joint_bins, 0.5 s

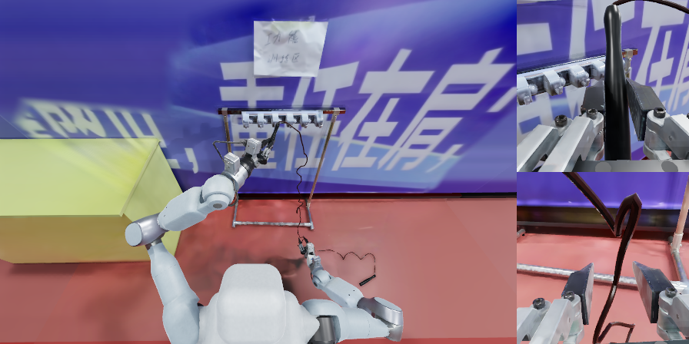R joints -57 25 -29 94 55 28 20, 494 -312 252, 94 19 -29, 20 -98 0, 35. L joints -54 -58 31 -99 -125 36 -50, 530 -70 1075, 82 -58 0, -58 -82 0, 18. Camera -51 -17 1550, 66 0 -75, -1 -100 0

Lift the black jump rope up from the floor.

127 128 129 128 128 128 128 0 128 128 128 128 128 128 128 0
